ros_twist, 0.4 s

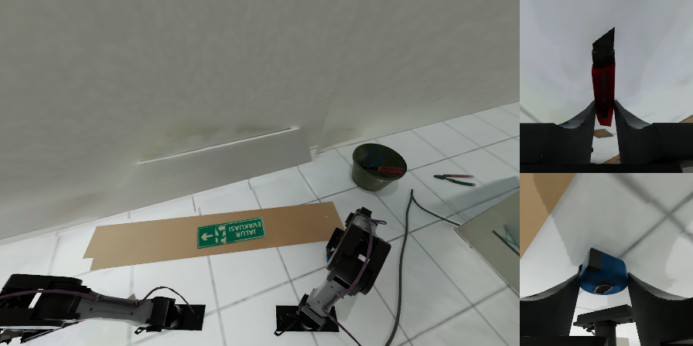R 205 -379 25, -1 1 -100, -59 -81 0, 64. L -10 577 17, 1 -2 -100, 94 34 0, 25. Camera -85 -64 895, 65 0 -76, 1 -100 1

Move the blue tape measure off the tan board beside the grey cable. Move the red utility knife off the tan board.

right_twist: {linear: {x: 0.000, y: 0.000, z: 0.000}, angular: {x: 0.00, y: 0.00, z: 0.00}}
right_gripper: {position: 0.022}
left_twist: {linear: {x: -0.003, y: -0.001, z: -0.001}, angular: {x: 0.00, y: 0.00, z: -0.01}}
left_gripper: {position: 0.000}
